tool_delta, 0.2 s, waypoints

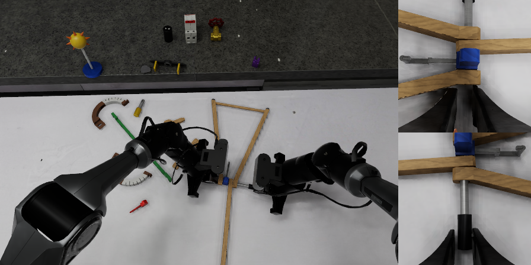R 157 696 214, -48 87 8, 20 2 98, 12. L 36 697 241, 52 85 -11, -18 -1 -98, 14. Camera 710, 0 88 48, 100 0 0

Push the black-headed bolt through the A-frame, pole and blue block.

R513505505499501499488 L500500500500500500499
